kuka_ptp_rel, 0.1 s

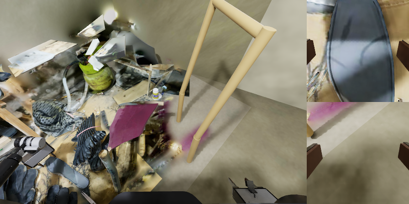R joints 52 -81 -85 -115 10 31 0, 319 -411 227, 74 -1 -68, -1 -100 0, 74. L joints -93 -69 95 -73 -17 72 -54, 490 702 49, 4 8 -100, 81 -59 -1, 74. Torso joints 169. Base. Camera 137 -1 1024, 66 0 -75, -1 -100 -1

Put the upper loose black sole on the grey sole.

L: PTP_REL {A1 4.24, A2 0.14, A3 0.35, A4 -6.71, A5 0.49, A6 1.28, A7 1.29}
